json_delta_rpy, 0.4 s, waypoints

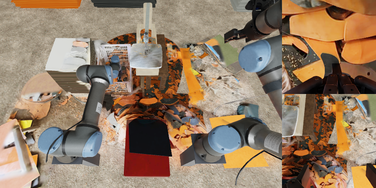R 376 -438 430, 48 2 -88, 3 -100 0, 88. L 769 208 -427, 0 0 -100, 100 0 0, 0. Camera -171 -28 936, 49 1 -87, 0 -100 -2

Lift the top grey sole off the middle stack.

{"right": {"position": {"x": 0.0, "y": 0.0, "z": 0.1}}, "left": {"position": {"x": -0.4, "y": 0.8, "z": 23.7}, "rotation": {"roll": 0.6, "pitch": 0.0, "yaw": 0.0}, "grip": 0.46}}
